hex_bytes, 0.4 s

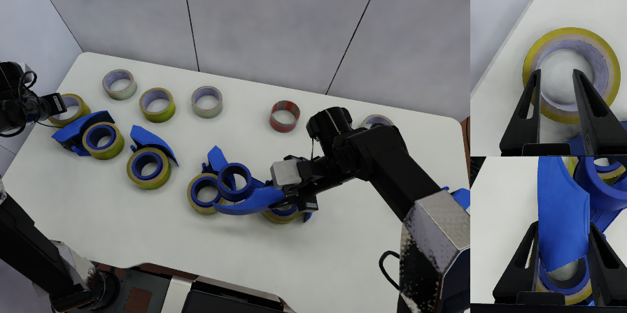R 75 555 171, -70 70 -12, -19 -1 98, 38. L -486 616 438, -21 74 64, 95 -1 32, 30. Camera 690, 0 91 42, 100 0 0

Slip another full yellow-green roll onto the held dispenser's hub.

800800800800800800FFF80B76A81D85A7EB7B1B23
